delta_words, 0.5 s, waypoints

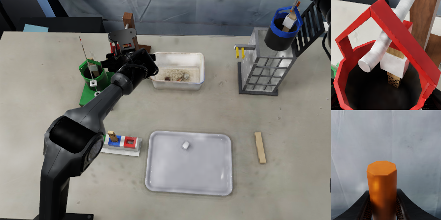R 302 401 533, 2 20 98, 100 -2 -2, 24. L -153 725 541, -36 72 59, 93 22 30, 75. Camera 850, -2 90 44, 100 3 0

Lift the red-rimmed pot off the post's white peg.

R left 3 up 14 near 7 tipaway 2 close 24 L right 0 close 25
